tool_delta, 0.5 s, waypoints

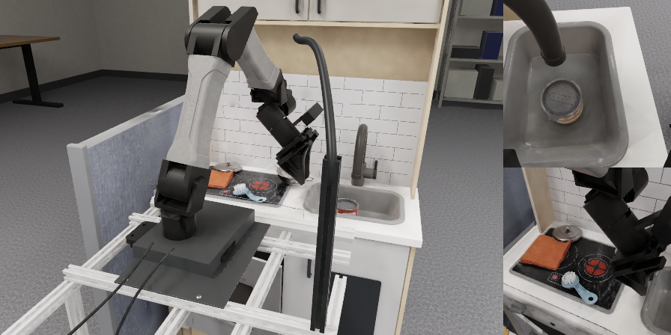R 129 424 943, 65 71 -26, -38 1 -93, 38. Camera 554, 0 39 92, 100 0 0

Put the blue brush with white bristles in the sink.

R411542421491462510504
